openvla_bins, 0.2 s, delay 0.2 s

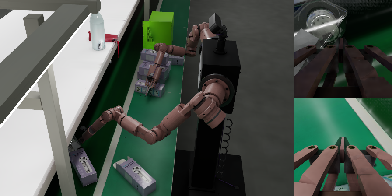R 2 -28 2195, -33 95 -2, -81 -27 52, 0. L -378 247 1861, -55 48 69, 47 -50 73, 0. Camera 1291, 0 -83 -56

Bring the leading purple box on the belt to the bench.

126 133 127 127 118 124 1 131 120 123 128 128 128 0
